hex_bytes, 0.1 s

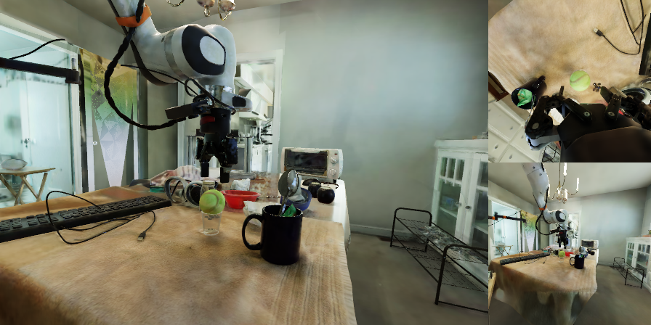R -70 96 532, 0 100 0, -64 0 77, 88. Camera 233, 0 9 100, 100 -4 0

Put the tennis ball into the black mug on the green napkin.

7FF80586880080080001D
